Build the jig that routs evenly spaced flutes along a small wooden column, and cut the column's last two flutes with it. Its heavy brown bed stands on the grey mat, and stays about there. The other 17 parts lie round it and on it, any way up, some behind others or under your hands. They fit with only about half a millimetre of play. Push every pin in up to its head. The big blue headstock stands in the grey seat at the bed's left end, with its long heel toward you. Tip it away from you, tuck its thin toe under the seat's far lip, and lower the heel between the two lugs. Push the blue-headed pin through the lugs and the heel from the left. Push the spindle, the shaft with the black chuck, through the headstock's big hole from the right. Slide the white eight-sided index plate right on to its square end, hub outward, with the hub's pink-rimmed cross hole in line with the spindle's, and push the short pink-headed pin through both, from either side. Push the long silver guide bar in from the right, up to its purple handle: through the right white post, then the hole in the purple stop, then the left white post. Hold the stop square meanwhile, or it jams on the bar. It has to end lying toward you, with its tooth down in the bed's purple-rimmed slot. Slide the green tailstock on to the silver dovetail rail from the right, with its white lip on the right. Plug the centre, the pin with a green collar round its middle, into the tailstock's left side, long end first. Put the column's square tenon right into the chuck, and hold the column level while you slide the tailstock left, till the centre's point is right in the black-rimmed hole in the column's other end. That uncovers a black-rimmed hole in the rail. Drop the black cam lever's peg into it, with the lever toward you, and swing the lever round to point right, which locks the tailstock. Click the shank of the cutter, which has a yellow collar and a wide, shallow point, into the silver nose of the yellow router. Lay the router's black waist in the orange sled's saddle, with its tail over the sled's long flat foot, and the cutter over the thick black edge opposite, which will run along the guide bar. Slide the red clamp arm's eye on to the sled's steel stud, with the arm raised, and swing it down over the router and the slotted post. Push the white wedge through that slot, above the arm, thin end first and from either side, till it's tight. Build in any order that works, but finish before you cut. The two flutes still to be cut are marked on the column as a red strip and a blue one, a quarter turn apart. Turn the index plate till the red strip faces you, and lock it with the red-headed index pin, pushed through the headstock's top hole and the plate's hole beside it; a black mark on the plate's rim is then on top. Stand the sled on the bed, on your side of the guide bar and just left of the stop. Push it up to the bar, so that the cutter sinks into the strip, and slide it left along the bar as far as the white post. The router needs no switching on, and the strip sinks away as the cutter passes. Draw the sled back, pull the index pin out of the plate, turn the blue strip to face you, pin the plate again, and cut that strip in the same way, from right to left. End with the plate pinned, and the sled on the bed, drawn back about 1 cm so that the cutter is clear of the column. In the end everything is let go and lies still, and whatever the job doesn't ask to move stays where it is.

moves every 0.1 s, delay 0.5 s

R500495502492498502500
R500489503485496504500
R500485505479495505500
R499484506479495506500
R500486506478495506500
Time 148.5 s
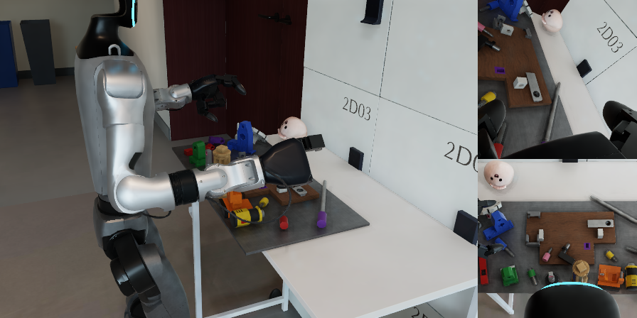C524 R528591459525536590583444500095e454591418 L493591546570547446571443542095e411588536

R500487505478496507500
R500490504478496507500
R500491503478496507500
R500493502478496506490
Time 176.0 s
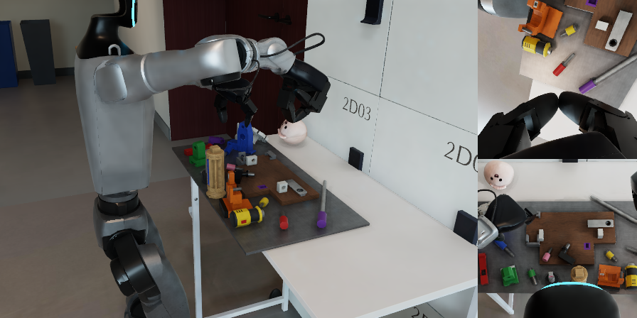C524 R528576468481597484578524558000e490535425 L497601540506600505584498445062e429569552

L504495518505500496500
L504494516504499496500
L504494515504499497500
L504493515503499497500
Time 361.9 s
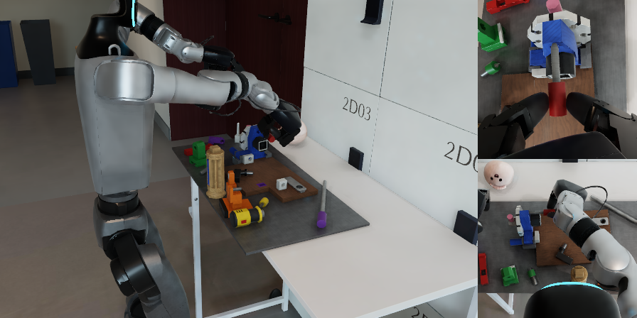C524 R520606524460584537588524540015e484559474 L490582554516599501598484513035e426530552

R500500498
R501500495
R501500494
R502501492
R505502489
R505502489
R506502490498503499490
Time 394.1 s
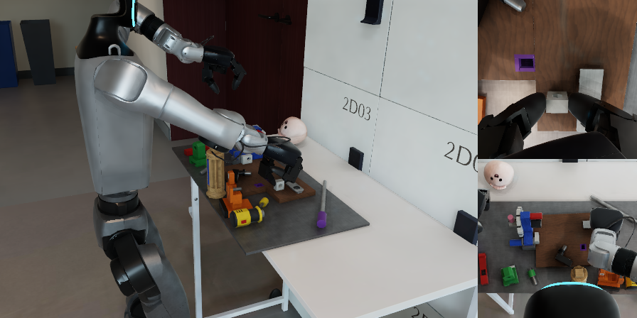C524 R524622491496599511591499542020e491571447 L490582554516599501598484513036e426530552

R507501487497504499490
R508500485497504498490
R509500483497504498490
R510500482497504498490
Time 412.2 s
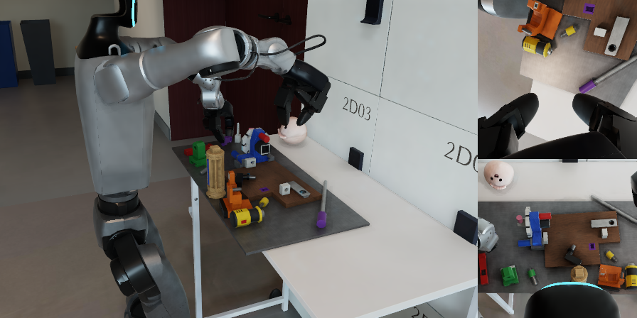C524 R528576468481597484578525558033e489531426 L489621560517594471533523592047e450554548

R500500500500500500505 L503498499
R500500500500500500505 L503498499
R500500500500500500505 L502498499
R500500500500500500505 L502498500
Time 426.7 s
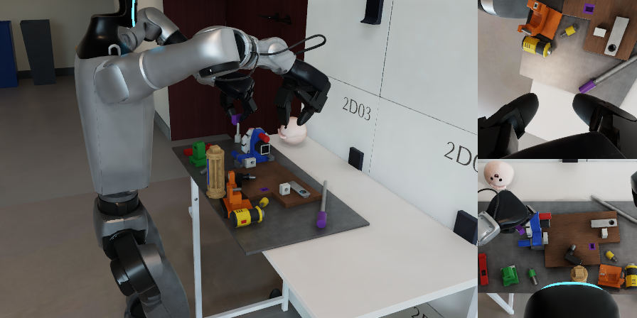C524 R528576468481597485578524558034e489531426 L500598535508599509581499441012e444536550

L519498463503512496491
L518505466502511496491
L517512467502511496491
L515512473501509496491
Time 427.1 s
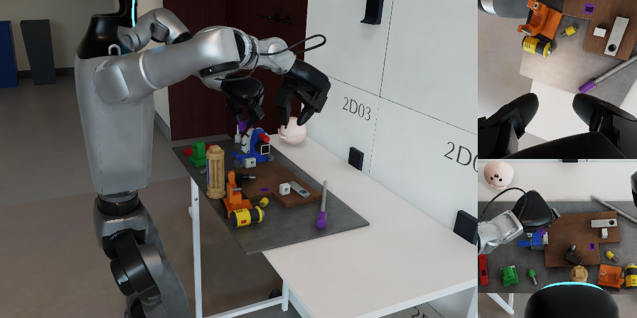C524 R528576468481597485578524558034e489531426 L505598521511599511571500429012e452537545

L514517476501508496491
L514522476501507496491
L512522478501507497491
L512519481501506497491
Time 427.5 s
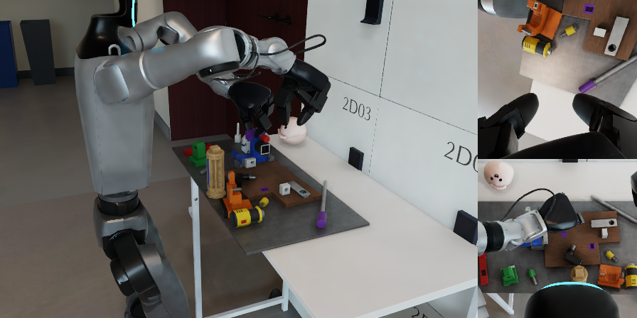C524 R528576468481597485578524558034e489531426 L509600510515598512561501421012e459539540

L511517485501505497491
L508517485501505498491
L508514489501504498491
L506511491501504498491
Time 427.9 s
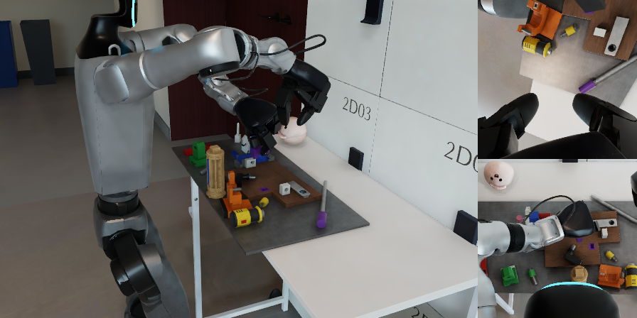C524 R528576468481597485578524558034e489531426 L513608501518598512552501415012e465545533

L504510494
L502509497
L501509498
L501508498
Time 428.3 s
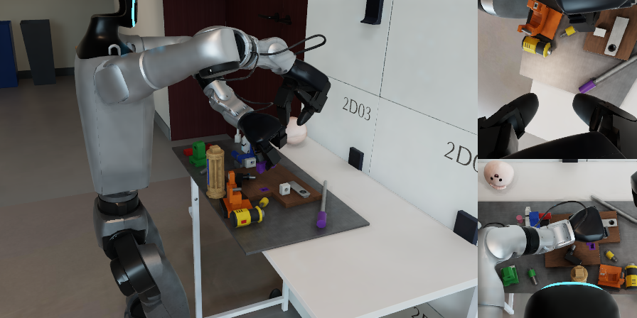C524 R528576468481597485578524558034e489531426 L516614495521597512547501412012e468552528

L501508497
L501509497
L501506498
L501503499
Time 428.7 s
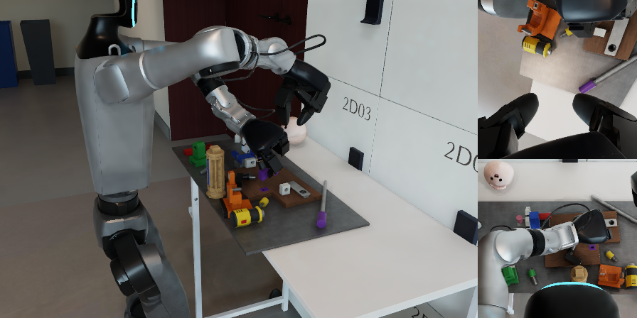C524 R528576468481597485578524558034e489531426 L517618493523596513545501411012e469555525

hold
hold
L499501498
L499501498
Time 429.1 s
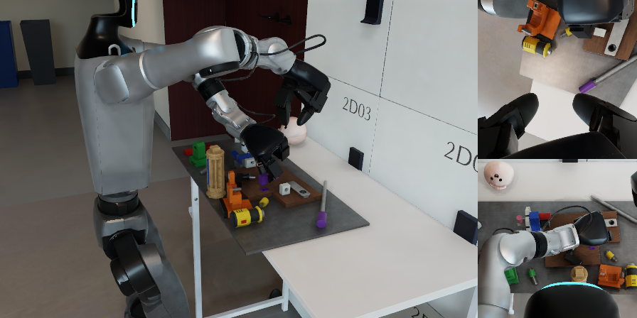C524 R528576468481597485578524558034e489531426 L517621493523596513545501411012e469558524

hold
hold
hold
hold
L501503499500501502491
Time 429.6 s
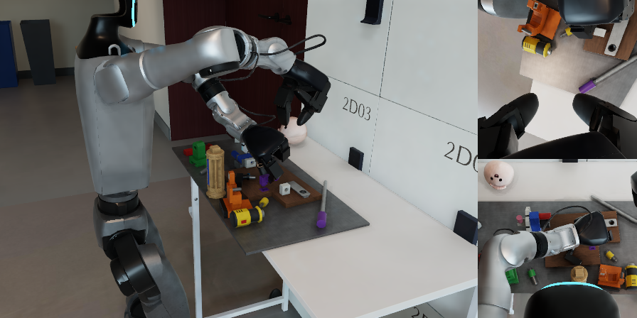C524 R528576468481597485578524558034e489531426 L518621493523596513545501411012e469558523

L503506499500502503491
L503507500500502503491
L503506502
L502504502
L501503501
L501502502
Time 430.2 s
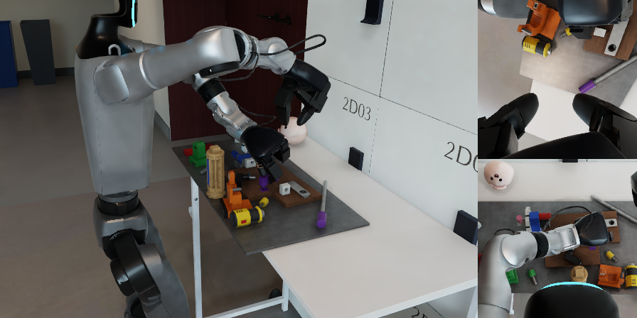C524 R528576468481597485578524558034e489531426 L518622492522597512543501410012e469559523

L500502503
L500502504
L500502505
L500501504
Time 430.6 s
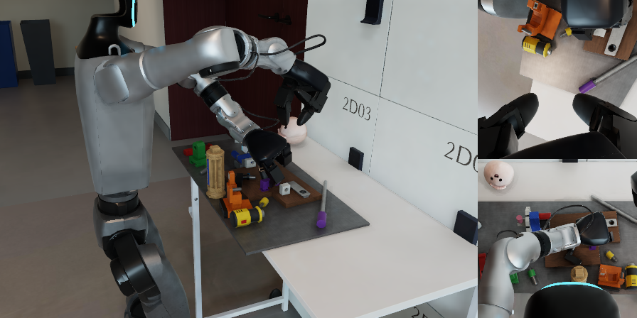C524 R528576468481597485578524558034e489531426 L518623492521597512542502409012e469561521

L501501503
L501501502
L501501501
hold
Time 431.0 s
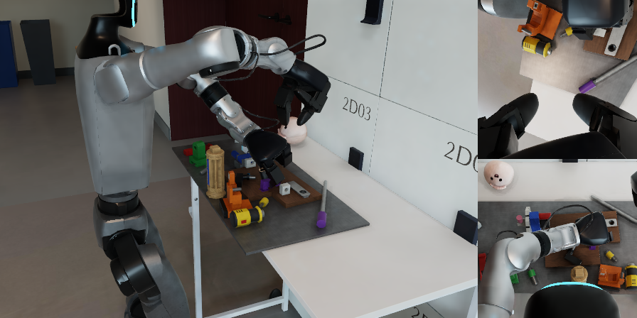C524 R528576468481597485578524558034e489531426 L518624493521597512542502409012e469561521

L500502501
hold
hold
hold
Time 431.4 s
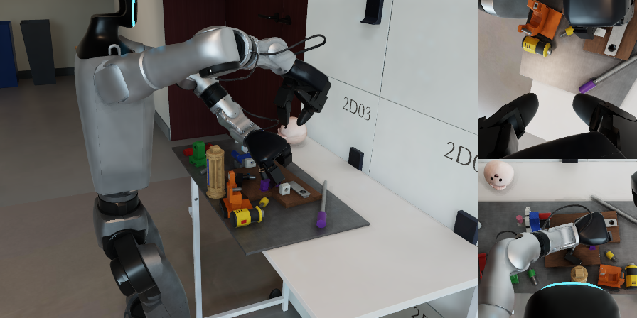C524 R528576468481597485578524558034e489531426 L519624493521597511542502409012e469562521

hold
R505513497501507498506
R510526494501515496506
R513535492502520494507
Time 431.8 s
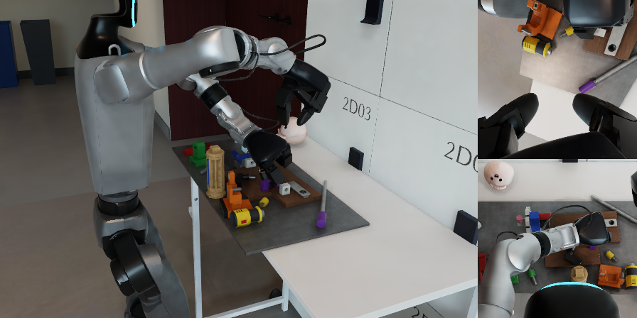C524 R528576468481597485578524558034e489532426 L519625493521597512542502409012e469562521

R514534491502522493507
R516532490502522493508
R516531491502522493508
R517527490503523492509
R517524490503523492508
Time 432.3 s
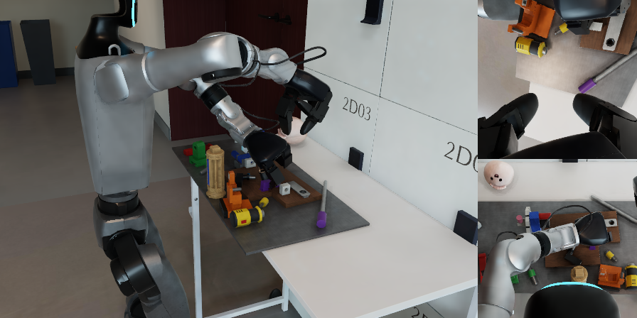C524 R530582467482597486584522550035e491535427 L519625493521597512542502409012e469562521

R517520490502522492508
R516519490502521493507
R515523490501520493507
R514525491501518494506
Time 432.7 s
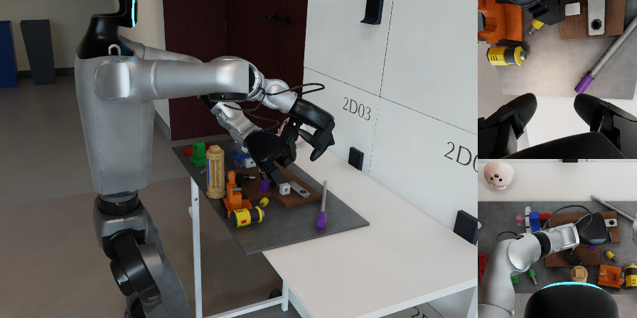C524 R534596463486599492595516528037e494545432 L519625493521597512542502409012e469562521

R511522493501514495506
R511516493500511495506
R509513495500508496505
R508512496500506497505
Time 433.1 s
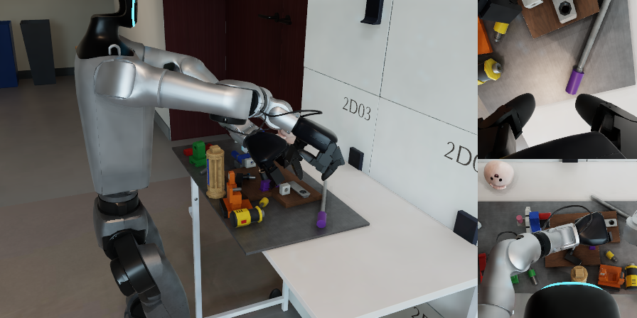C524 R539605460493600497600507504040e495556436 L519625493521597512542502409012e469562521

R507510496499504497505
R505508497499503497505
R504507498499502497505
R504506498499502498505
